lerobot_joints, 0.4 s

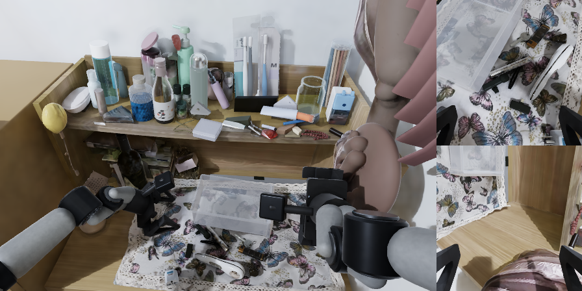R joints -141 47 -127 -123 58 29 4, 389 -147 368, 76 1 -65, 65 0 76, 89. L joints -14 65 -16 -121 29 26 -52, 467 159 181, 24 -71 -66, -95 -32 -1, 89. Camera 29 19 803, 76 4 -65, 7 -100 2
{"right_j1.pos": -141.4, "right_j2.pos": 47.3, "right_j3.pos": -127.2, "right_j4.pos": -123.2, "right_j5.pos": 57.9, "right_j6.pos": 29.0, "right_j7.pos": 3.7, "right_grip.pos": 99, "left_j1.pos": -14.3, "left_j2.pos": 65.3, "left_j3.pos": -16.2, "left_j4.pos": -121.5, "left_j5.pos": 29.1, "left_j6.pos": 26.3, "left_j7.pos": -51.9, "left_grip.pos": 99}

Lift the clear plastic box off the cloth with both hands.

{"right_j1.pos": -141.4, "right_j2.pos": 47.3, "right_j3.pos": -127.2, "right_j4.pos": -123.2, "right_j5.pos": 57.9, "right_j6.pos": 29.0, "right_j7.pos": 3.7, "right_grip.pos": 99, "left_j1.pos": -11.1, "left_j2.pos": 64.9, "left_j3.pos": -12.3, "left_j4.pos": -120.1, "left_j5.pos": 31.7, "left_j6.pos": 24.0, "left_j7.pos": -51.3, "left_grip.pos": 99}
